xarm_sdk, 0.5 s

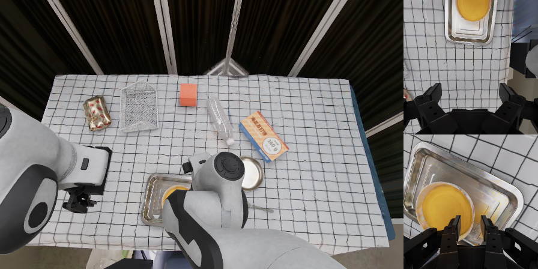R 325 -6 86, -9 24 -97, 36 -90 -26, 30. L 324 240 291, -4 1 -100, -100 1 4, 85. Camera 246 -22 855, 37 0 -93, 3 -100 1
right.set_servo_cartesian([324.9, -5.8, 85.9, -165.1, -0.1, 21.7])
right.set_gripper_position(303)
left.set_servo_cartesian([324.0, 240.1, 291.3, 177.5, 0.4, -90.5])
left.set_gripper_position(850)

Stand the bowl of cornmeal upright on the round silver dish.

right.set_servo_cartesian([326.4, -3.7, 71.8, -166.3, 0.4, 22.1])
right.set_gripper_position(300)
